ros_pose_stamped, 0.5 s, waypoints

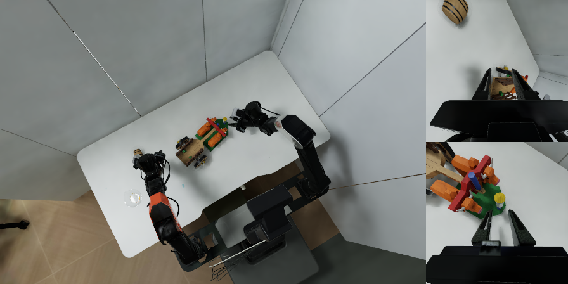R 455 -129 65, 52 55 -65, 73 -69 0, 31. L 443 255 142, 62 -27 -74, 46 -63 62, 39. Camera 119 148 1462, 20 -10 -98, -46 -89 0
right_pose: {position: {x: 0.4546, y: -0.1288, z: 0.0649}, orientation: {x: -0.834, y: -0.359, z: -0.384, w: 0.167}}
right_gripper: {position: 0.0309}
left_pose: {position: {x: 0.4426, y: 0.2553, z: 0.1421}, orientation: {x: 0.866, y: 0.345, z: 0.255, w: 0.259}}
left_gripper: {position: 0.0394}

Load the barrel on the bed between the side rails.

right_pose: {position: {x: 0.4551, y: -0.1287, z: 0.0656}, orientation: {x: -0.834, y: -0.359, z: -0.385, w: 0.167}}
right_gripper: {position: 0.0321}
left_pose: {position: {x: 0.4618, y: 0.2982, z: 0.1390}, orientation: {x: 0.886, y: 0.182, z: 0.388, w: 0.178}}
left_gripper: {position: 0.0514}
